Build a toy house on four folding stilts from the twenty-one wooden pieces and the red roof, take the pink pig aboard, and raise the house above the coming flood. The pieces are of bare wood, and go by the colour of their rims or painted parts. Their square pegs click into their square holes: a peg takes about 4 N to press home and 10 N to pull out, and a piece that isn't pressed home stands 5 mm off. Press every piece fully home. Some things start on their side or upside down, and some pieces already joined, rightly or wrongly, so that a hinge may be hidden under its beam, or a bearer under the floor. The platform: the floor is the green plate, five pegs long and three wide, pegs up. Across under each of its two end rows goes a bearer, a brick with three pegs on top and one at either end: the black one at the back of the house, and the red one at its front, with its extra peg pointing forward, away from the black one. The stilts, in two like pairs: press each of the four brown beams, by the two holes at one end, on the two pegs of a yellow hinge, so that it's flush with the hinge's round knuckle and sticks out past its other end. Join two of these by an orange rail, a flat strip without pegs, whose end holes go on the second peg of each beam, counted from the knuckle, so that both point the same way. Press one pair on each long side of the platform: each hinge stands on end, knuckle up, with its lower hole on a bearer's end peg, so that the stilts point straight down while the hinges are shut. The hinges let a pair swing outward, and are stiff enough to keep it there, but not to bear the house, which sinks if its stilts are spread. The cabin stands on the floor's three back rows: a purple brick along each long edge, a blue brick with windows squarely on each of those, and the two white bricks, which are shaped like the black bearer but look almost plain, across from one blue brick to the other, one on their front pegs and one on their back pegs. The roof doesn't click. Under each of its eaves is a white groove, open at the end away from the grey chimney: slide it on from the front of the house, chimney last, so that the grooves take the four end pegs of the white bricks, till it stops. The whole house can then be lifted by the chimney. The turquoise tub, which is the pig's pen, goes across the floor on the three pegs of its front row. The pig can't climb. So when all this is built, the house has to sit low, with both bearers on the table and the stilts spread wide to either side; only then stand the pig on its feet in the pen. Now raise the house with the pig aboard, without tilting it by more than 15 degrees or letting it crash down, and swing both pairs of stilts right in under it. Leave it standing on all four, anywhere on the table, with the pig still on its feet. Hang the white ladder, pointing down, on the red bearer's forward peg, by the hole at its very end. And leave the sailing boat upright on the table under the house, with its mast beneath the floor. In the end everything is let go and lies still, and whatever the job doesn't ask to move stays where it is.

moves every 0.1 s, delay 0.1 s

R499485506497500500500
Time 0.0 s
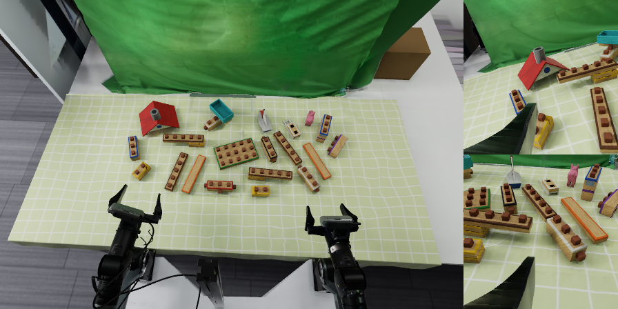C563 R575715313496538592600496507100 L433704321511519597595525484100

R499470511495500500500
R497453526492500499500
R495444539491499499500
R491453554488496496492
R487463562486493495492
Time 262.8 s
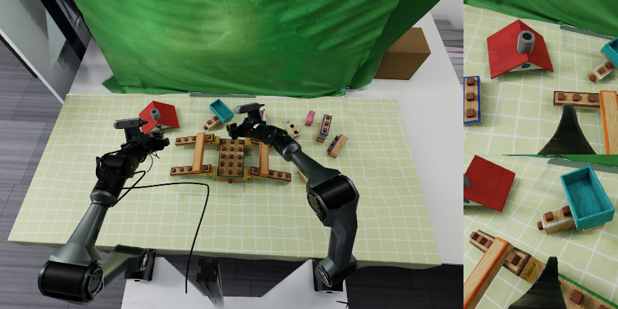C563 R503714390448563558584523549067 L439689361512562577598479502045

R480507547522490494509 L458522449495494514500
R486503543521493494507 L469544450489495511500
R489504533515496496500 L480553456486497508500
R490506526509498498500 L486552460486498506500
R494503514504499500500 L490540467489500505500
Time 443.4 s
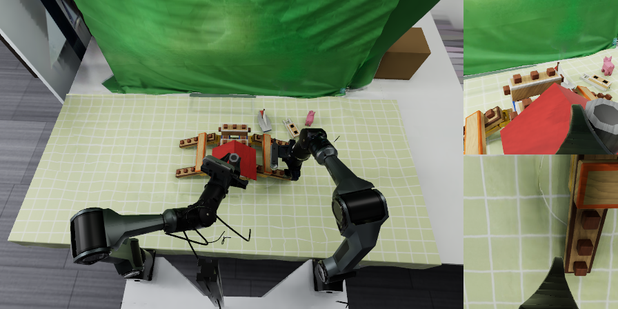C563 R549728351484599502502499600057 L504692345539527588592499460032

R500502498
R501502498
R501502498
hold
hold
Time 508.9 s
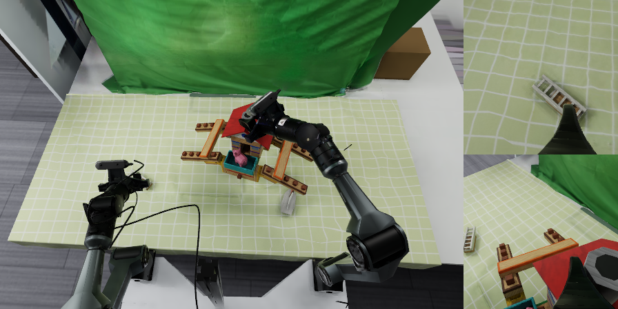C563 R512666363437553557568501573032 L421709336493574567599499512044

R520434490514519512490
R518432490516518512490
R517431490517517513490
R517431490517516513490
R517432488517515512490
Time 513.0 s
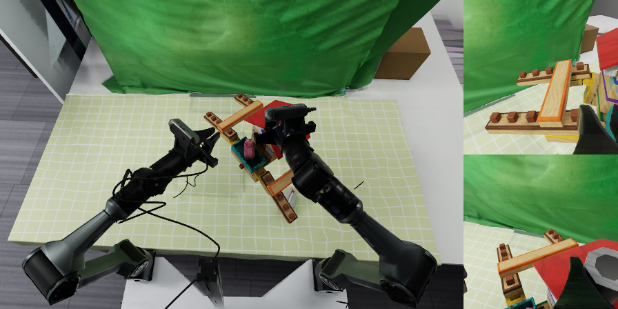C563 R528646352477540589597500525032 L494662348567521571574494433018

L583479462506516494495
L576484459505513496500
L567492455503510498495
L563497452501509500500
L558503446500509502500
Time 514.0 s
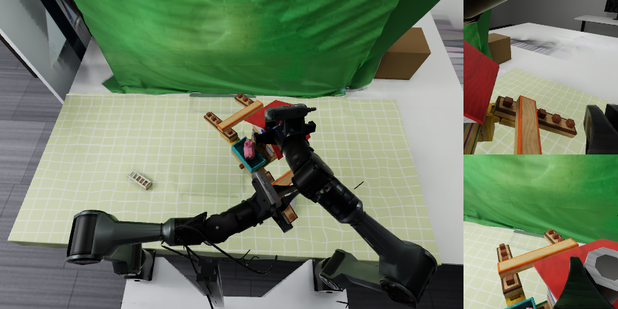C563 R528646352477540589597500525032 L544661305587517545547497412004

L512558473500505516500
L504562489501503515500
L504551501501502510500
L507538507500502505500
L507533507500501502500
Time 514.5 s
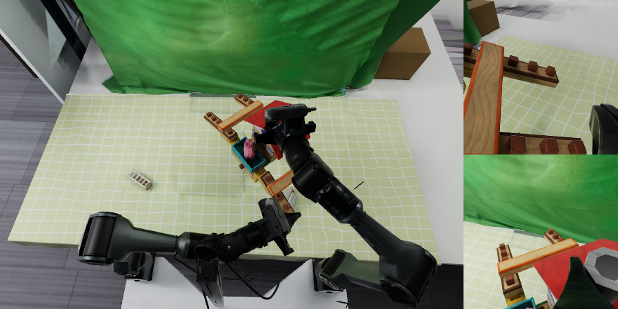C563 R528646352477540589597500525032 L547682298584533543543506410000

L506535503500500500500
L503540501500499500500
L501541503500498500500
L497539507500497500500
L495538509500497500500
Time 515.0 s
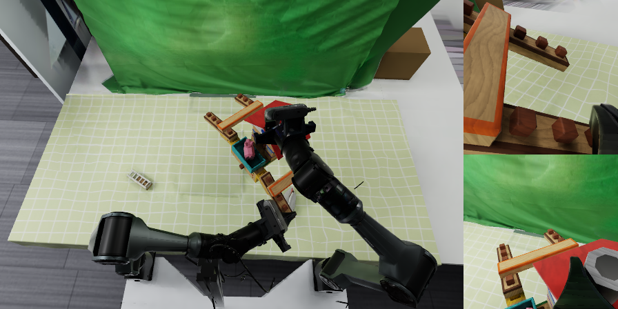C563 R528646352477540589597500525032 L547696301583533546547506412000

L492537512500497500500
L490536515500497500500
L488534518500497500500
L487533520500497500500
L485530521500497500500
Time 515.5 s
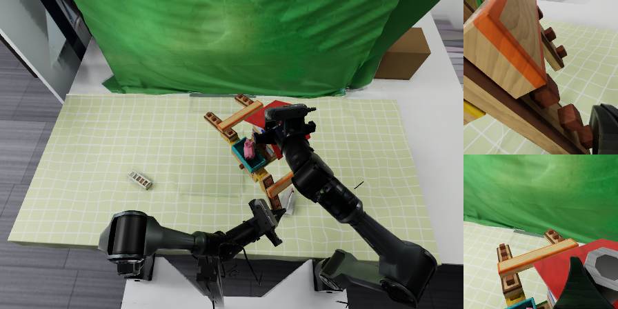C563 R528646352477540589597500525032 L542709308580532551552506415000

L483527522500497500500
L483523522500497501500
L483520523499497501500
L486515519
L489512515500499500500
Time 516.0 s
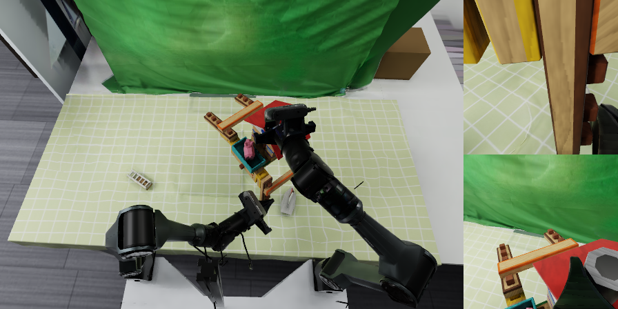C563 R528646352477540589597500525032 L534717318576532556557506418000

L494509507
L497507503
L499505502
L499505502
L499505502
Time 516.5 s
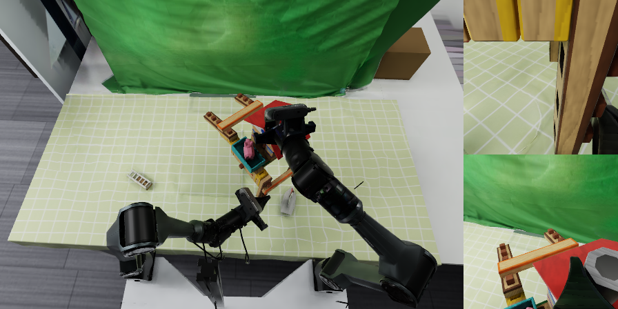C563 R528646352477540589597500525032 L533719321576531556558506419000

L500505502
L499505501
L499504501
L499503500
L500502500
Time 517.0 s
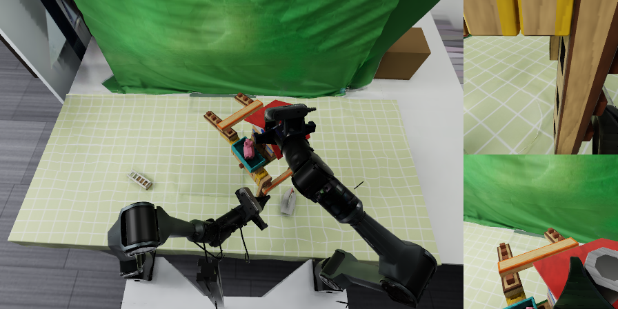C563 R528646352477540589597500525032 L533719321576531557558506419000

hold
hold
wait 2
L492494486
L484488472
L468468470501500495500
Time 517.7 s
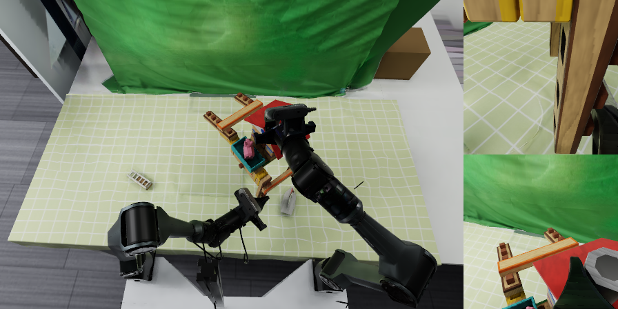C563 R528646352477540589597500525032 L531720320576533557558506419000

L457447475503501489500
L451435484503502483500
L450431488503503479500
L470425495503508475500
L490420501502512473500
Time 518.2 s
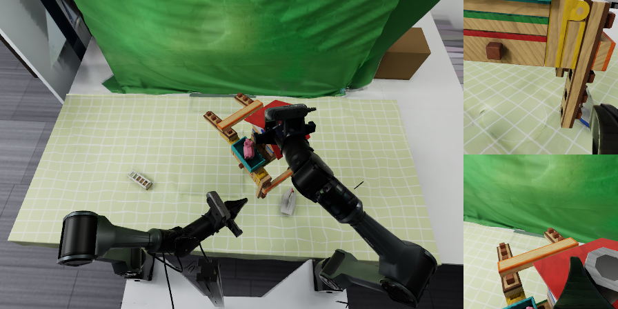C563 R528646352477540589597500525032 L512699314580517557558496419000

L500418509503515477500
L501417515506516483500
L487427527508510495500
L473440536509503505500
L458458543509493513500
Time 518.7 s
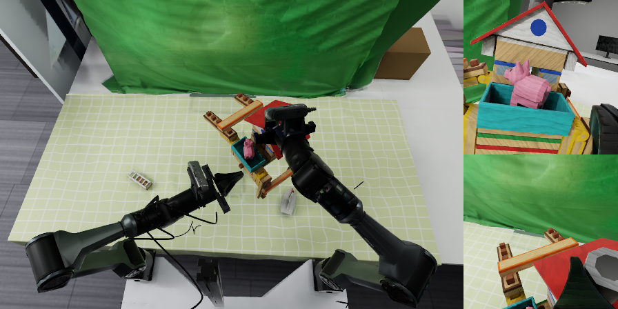C563 R528646352477540589597500525032 L508669323589494545544487411000

L448469546507485516500
L440474546506479516500
L435474544506475515500
L437478547504474514500
L440481552502474513500
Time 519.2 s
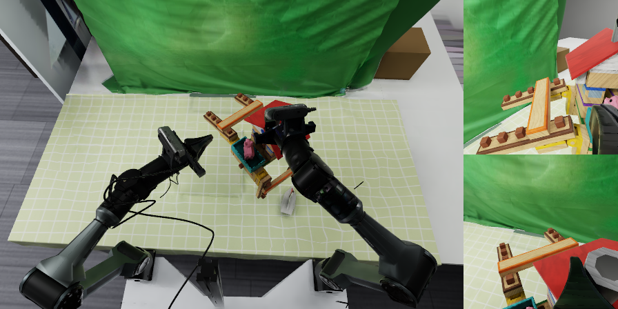C563 R528646352477540589597500525032 L486659345576507565564505424000

L464498560497482510500
L486516568492489507500
L502532568490494505500
L508542567489496504500
L510539555492497503500
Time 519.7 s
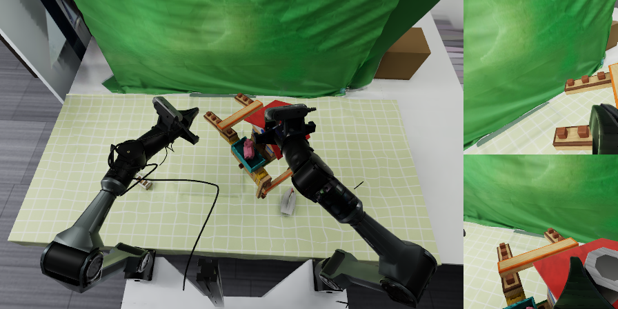C563 R528646352477540589597500525032 L478666370562524575576508435000

L511534546494498502500
L511525530498498501500
L512517519
L509513510503499501500
L506515505503501501500
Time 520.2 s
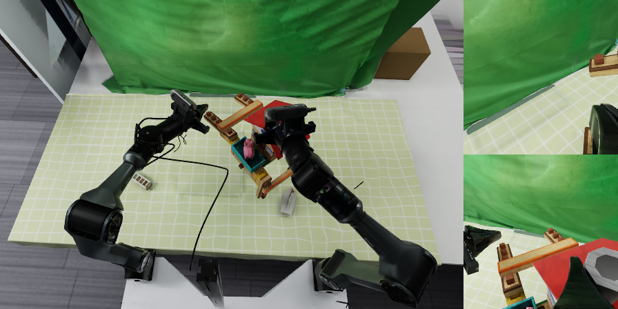C563 R528646352477540589597500525032 L482682385560533573577503436000

L504523501502502501500
L505529500502503501500
L508530496502504500500
L509529495502505500500
L511527492502505500500
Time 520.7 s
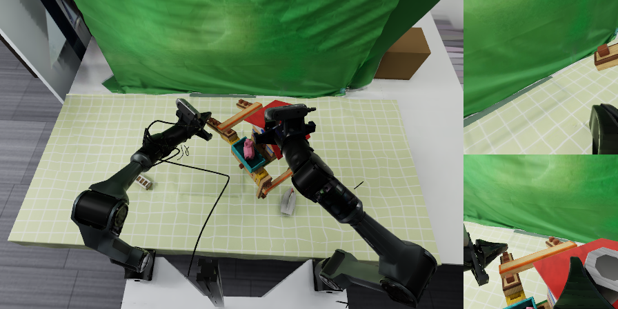C563 R528646352477540589597500525032 L484694385562533572575504434000

L513526490503505500500
L515525487503505500500
L517524486503505500500
L520522483502505500500
L522520481502505500500
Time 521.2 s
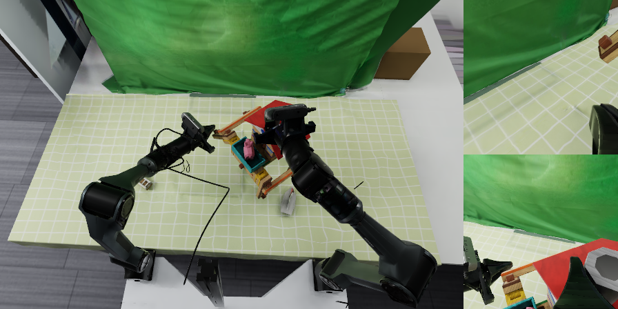C563 R528646352477540589597500525032 L487708380565533568571504430000

L523518479502505500500
L524517478502505500500
L523513478503505500500
L522510479503505500500
L519506482502504500500
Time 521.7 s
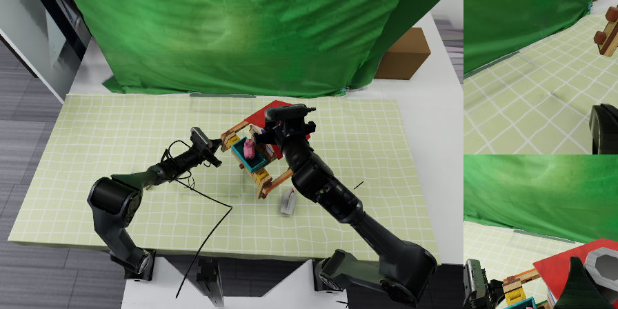C563 R528646352477540589597500525032 L494717372569533565567504426000

L516503485502503500500
L511500491
L508498495
L507497497
L507497497
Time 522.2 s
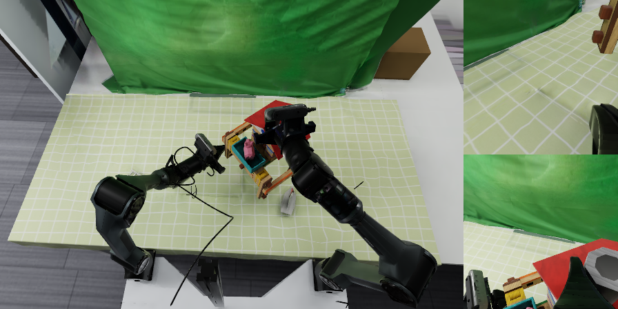C563 R528646352477540589597500525032 L497719368570533564566504425000

L506497497
L505497497
L503497498
L502498499
L501498500
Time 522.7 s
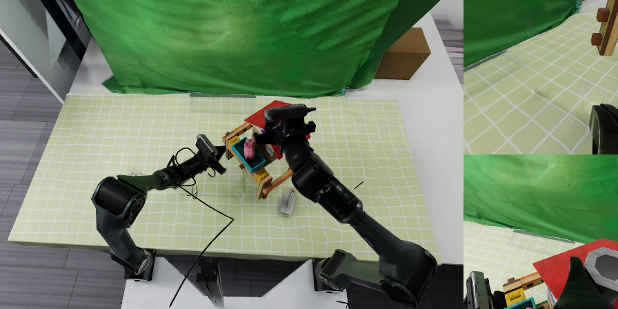C563 R528646352477540589597500525032 L498718367571532563565505424000

L501498500
L501498500
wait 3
R505501497 L485495498501500502500
R511501494499499499490 L470492496501499503500
R520502485 L453502503505497520500
R529502479498498499490 L443514513508495536500
R536503474498499498490 L435525515508495549514
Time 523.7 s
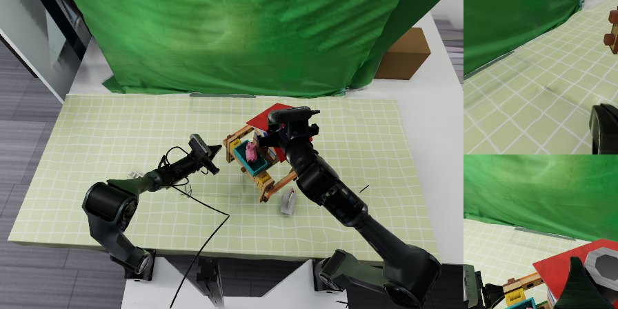C563 R531646349476541588597501526032 L490717367567536565564515425000

R539503472498499497490 L429528514506497555510
R539508471497499497490 L429523508502500553516
R538513472497498497490 L431518503499501550510
R531525476497498497490 L426516490492506551516
R523535481497498497490 L420515479486511556511
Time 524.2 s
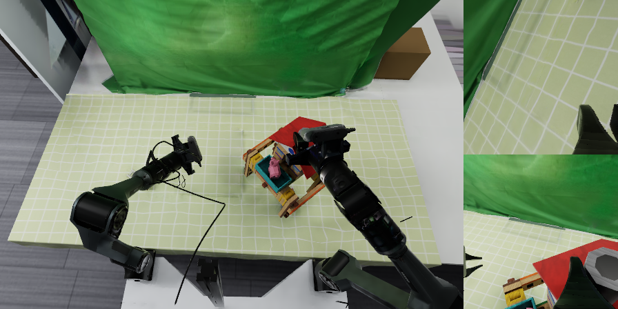C563 R547646337475543587596501527032 L464727370531566568533560427023

R510542489497498499490 L421511466478515553515
R499543496498497500490 L426508457473518548511
R494537500500497501490 L437503447468521539516
R493531501501498502490 L444499440465523534511
R495522502501498502490 L455494439465523525512
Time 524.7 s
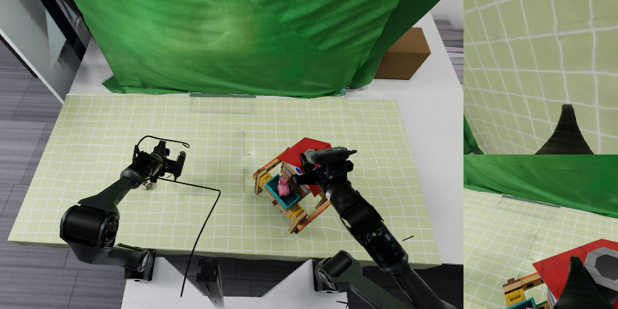C563 R552664332476547585596499528032 L435731357491590543473540412049

R496517502 L464491441466522519507
R496512501 L475500457475515511500
R496510500 L483509473484508506500
R498508500 L490509486492502502500
R498509501 L493507489494500501500
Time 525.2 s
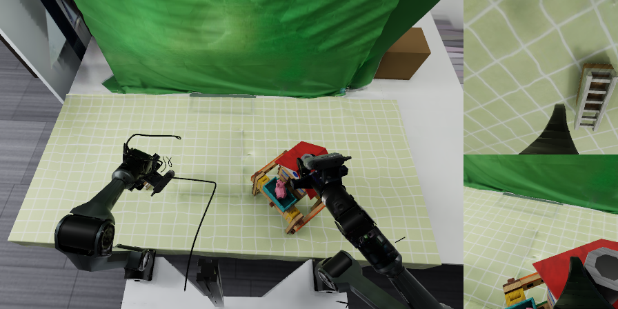C563 R551669333475546585596500528032 L424729341479596517446503416057

R497509501 L494506492495499501500
R497510500 L495505493496499501500
R498510500 L495505493496498501500
R498510500 L495505493496498501500
R498509500 L496504493497498501500
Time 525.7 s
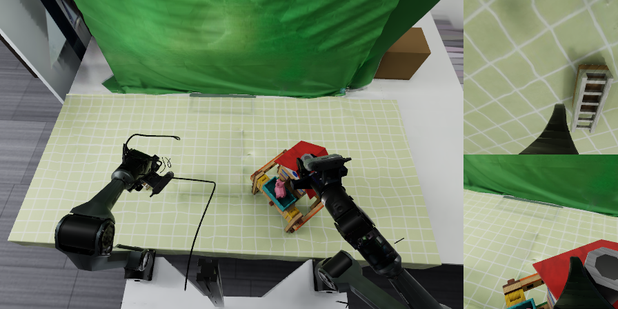C563 R551670333474544586596500529032 L423730341478596516445502416057

R498510500 L497502495
R498510500 L498501497
R498509500 L499500498
R498509500
R499509500
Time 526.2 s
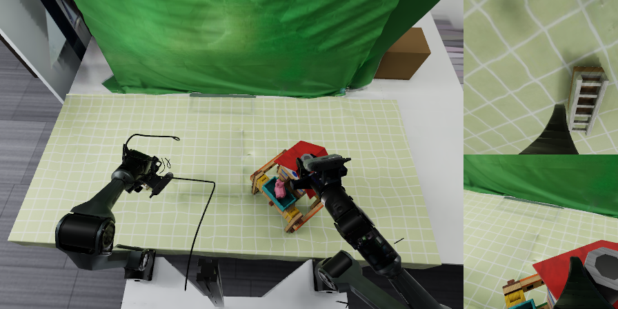C563 R551670333474543586596500529032 L423731340478596514446500416057

R499508499
R500508499
R500508500
R501507500
R501507500
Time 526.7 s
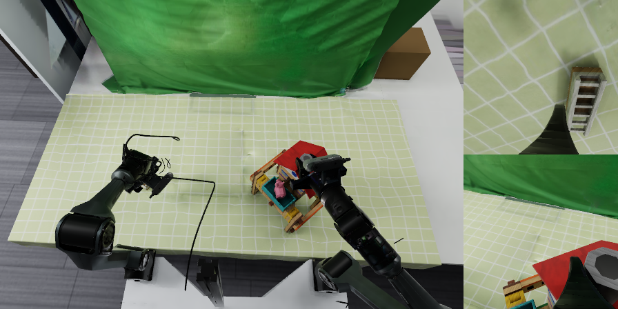C563 R551670333473543586596500530032 L423731339478596514446500416057

R501507500
R501506500
R501506499
R500506499
R501505500
R502505500
R501505500
R500504499
R501503499
R502503500
R502503500
R502503500
R501503500 L497510501
R501503499 L495520502
R501502499 L495526504
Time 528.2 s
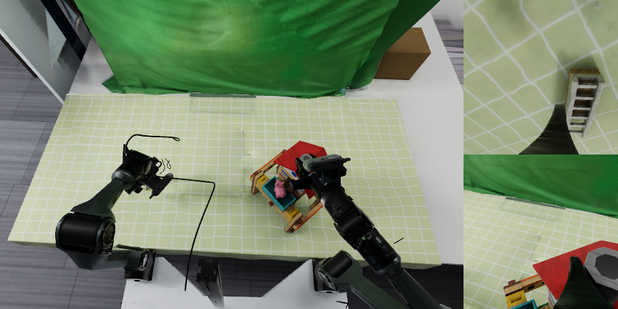C563 R551670333473543586596501530032 L422733339477597512447498416058

R501502500 L496527507
R501503500 L497523508
R501502500 L497519507
R501502500 L498515507
R501502500 L498511506
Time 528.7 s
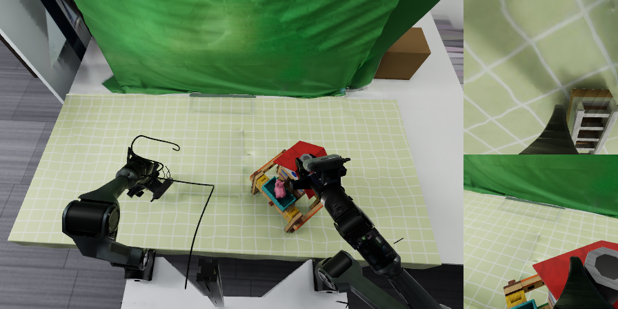C563 R551670333473543586596501530032 L420743339477597511447497416058

L499507505502501499492
L500503504502501499492
L500501504
L500500504
L501500504
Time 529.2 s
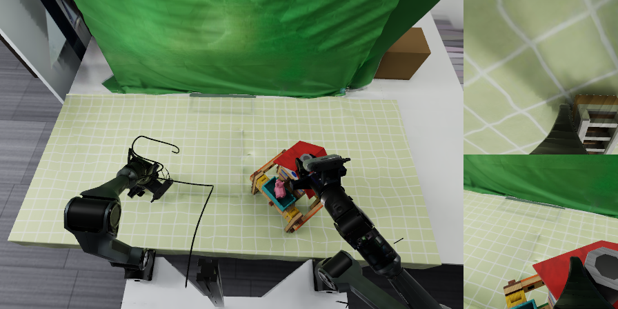C563 R551670333473543586596501530032 L420745339477597512447498415050

L501501504
L501500503501501500460
L500500502500501500460
L500500501500500500465
L500500501500500500469
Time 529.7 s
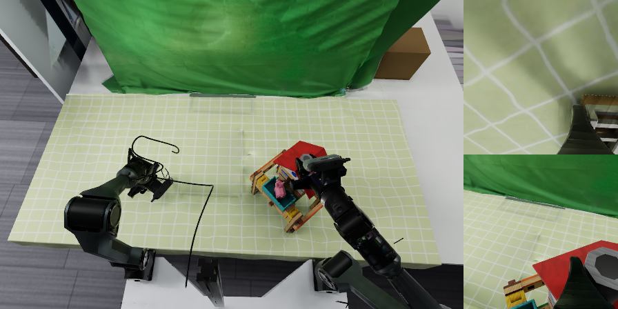C563 R551670333473543586596501530032 L420745340478597513446499416031

L500500501500500500469
L500500501500500500469
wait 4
R501505499498501500490 L500483500
R502510499497501499490 L501467500501501500490
R503515499495502498490 L506448492512500498490
R503519498494502498490 L512437484522499495490
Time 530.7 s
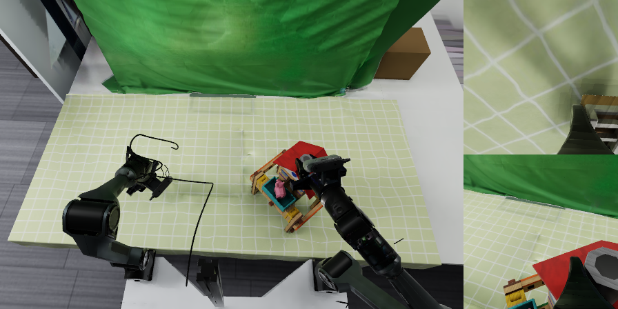C563 R551670333473543586595500530032 L420739341478596515445501416031

R503523498493502497490 L537453491525498486490
R504527498492502497490 L559475500523498478490
R505531497490503496490 L575490508519496471490
R505535497489503495490 L581493512517495467490
R505533497489503496490 L583491509513494465490
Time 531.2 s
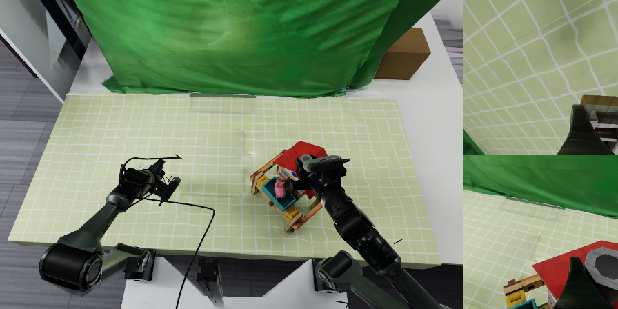C563 R550670333473543586595500530032 L438726340499591542450536421031

R506532497490503496490 L583489505511493464490
R505532497490503496490 L582486498507492462490
R505532497490503496490 L581485493504491460490
R505532496490503496490 L583481485500489456490
R505532497489503496490 L585476479497487452490
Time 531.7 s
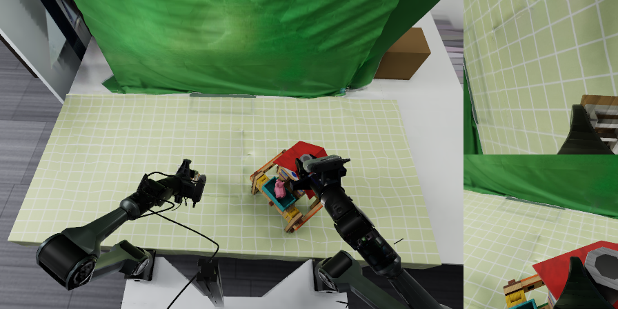C563 R551670333473543586595500530032 L473722339538576553481562424031

R505532497489503496490 L575474474494486452490
R505532497490503495490 L564472472491486453490
R505532497490502495490 L554470466487485451490
R505532497489503496490 L548467461483485449490
R505532497489503495490 L536467459480483447490
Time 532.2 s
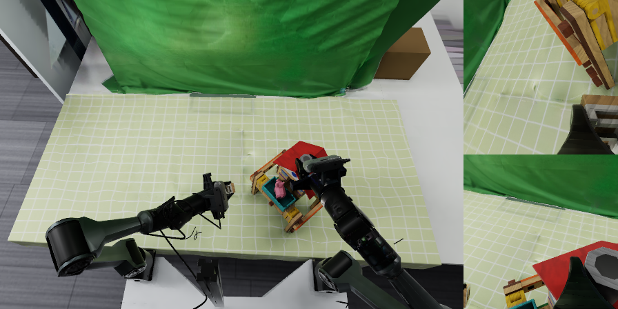C563 R551670333473542586595500530032 L503713326569548554530548418031

R505532497489503495490 L526467459478483447490
R505532497489503495490 L528487467481484459490
R505532497489503496490 L535507476484486472490
R505532497489503496490 L536524489490490488490
R505532497490503495490 L535529497495494497490
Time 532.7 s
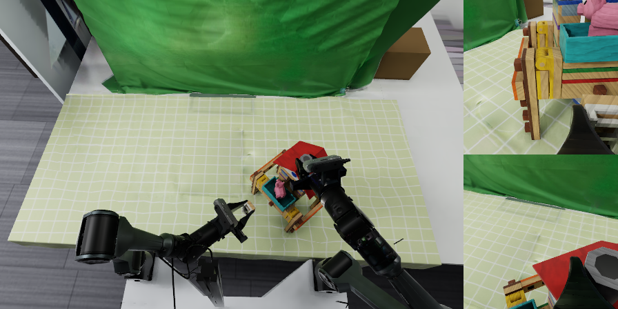C563 R551670333473542586595500530032 L518711310577525559560503420031

R505532497490502495490 L529519506498497500490
R505532497489503496490 L525508512
R505532497489503495490 L515498510500498497490
R505532497489503495490 L508495505500499497490
R505532496489503496490 L503495500
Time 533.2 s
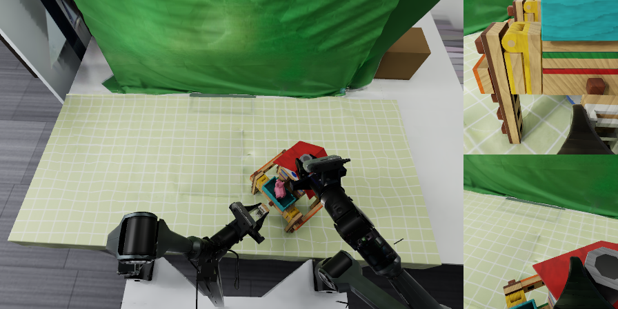C563 R551670333473542586595500530032 L528719312574527562564502423031

R505532497489503496490 L502494499
R505532497489503495490 L502493499
R505532497490502495490 L502493500499500497490
R505532497489503496490 L502494500
R505532496489503495490 L501494500
R505532496490503495490 L501495499
R505532497489503496490 L501496499
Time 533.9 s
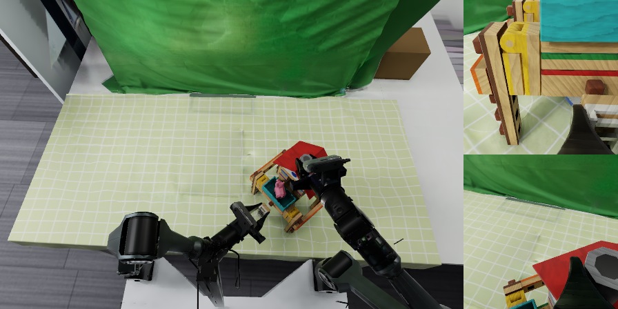C563 R550670333473542586595500530032 L529719312574527562564501423031

R506532497489503496490 L501497500
R505532497490503495490
R505532497489503495490
R505532497489503496490
R506532497489503495490
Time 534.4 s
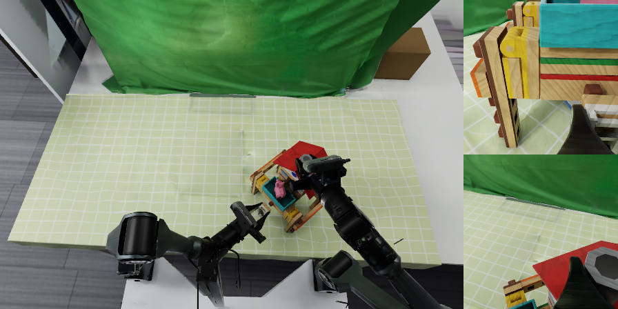C563 R550670333473542586595500530032 L529718312574526562564500423031

R505532497489503495490
R505532497489503495490 L501498502
R505532497489503495490 L503497505
R505532497489503495490 L504497505
R505532497489503496490 L503499504
R505532497489503496490 L501500502
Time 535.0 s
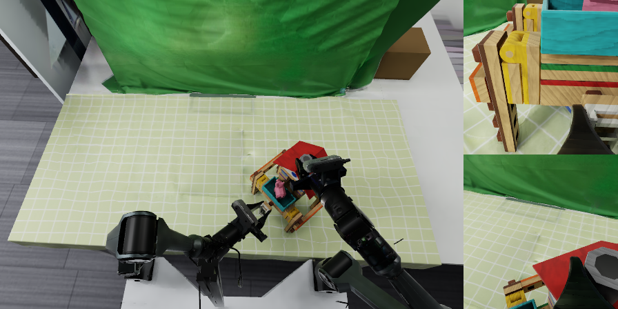C563 R550670333473542586595500530032 L530717313574526561564499423031

R505532497489503495490
R505532497489503495490
R505532496489503495490
R505532497489503495490
R506532497489503496490
R506532497489503495490
R505532497489503495490
R505532497489503495490 L501502501
R505532497489503495490 L502502501
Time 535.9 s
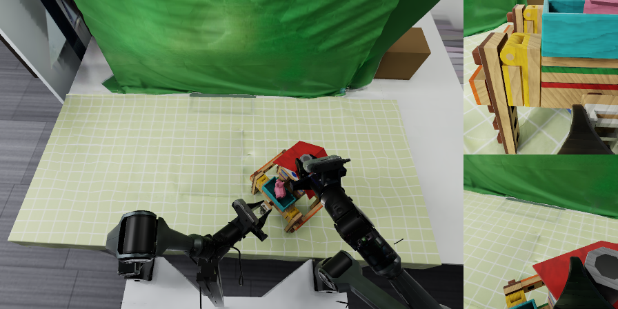C563 R550670333473542586595500530032 L530717313574526562564499423031

R505532497489503495490 L502502501
R505532497489503496490 L502503501
R506532497489503495490 L502504501
R505532497489503495490 L502504501
R505532497489503495490 L502504501
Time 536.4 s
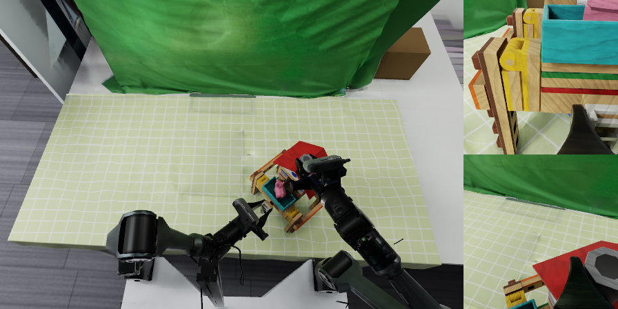C563 R550670333473542586595500530032 L531716314575525562564499423031

R505532497489503495490 L502505501
R505532497489503495490 L502505502
R505532497489503495490 L503504503
R506532497489503495490 L502504503
R506532497489503496490 L502503503
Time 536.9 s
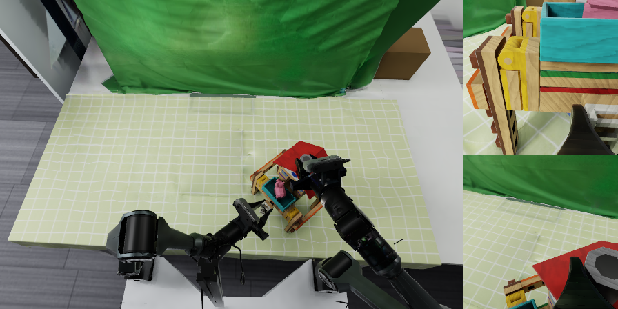C563 R551670333473542586595500530032 L531717314575526561564499423031

R505532497489503495490 L502503503
R505532496489503495490 L502503503
R505532496489503496490 L502503503
R506532497489503496490 L502502503
R506532497489503495490 L502501502
